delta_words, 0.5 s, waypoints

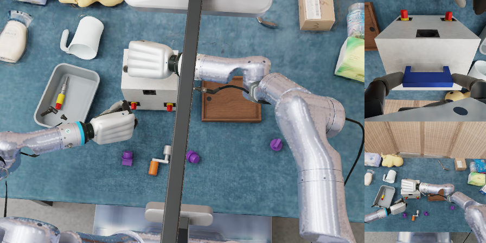R -79 1029 468, 1 95 31, -100 0 2, 69, tips 1 90 126, -10 149 141, -17 88 82, -34 80 76, -54 84 76. L -167 1137 388, -5 73 69, 99 14 -8, 27, tips -10 100 120, 7 123 147, 12 80 78, 30 77 73, 48 81 67. Camera 1221, 0 95 30, 100 0 0

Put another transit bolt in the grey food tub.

R tipaway 0 close 46t500499501i500500500 L right 36 down 14 away 6 tipaway 2 ccw 3 tipright 8 open 7t500500499
